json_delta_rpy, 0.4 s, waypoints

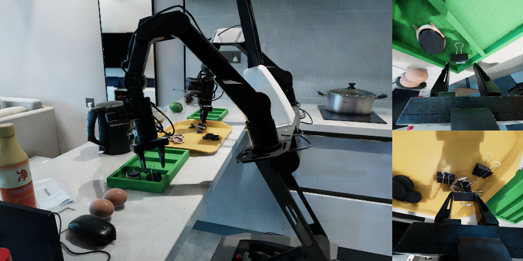R 322 -105 59, 16 -9 -98, 54 -83 17, 41. L 254 468 50, -21 6 -98, -61 -79 8, 48. Camera -152 1132 389, 37 -89 -28, -92 -38 0

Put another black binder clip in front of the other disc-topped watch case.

{"right": {"position": {"x": 1.5, "y": 2.9, "z": 12.2}, "rotation": {"roll": 0.7, "pitch": -1.0, "yaw": -0.1}, "grip": 0.30}, "left": {"position": {"x": 2.5, "y": 1.8, "z": 10.4}, "rotation": {"roll": 0.2, "pitch": -0.4, "yaw": 0.0}}}
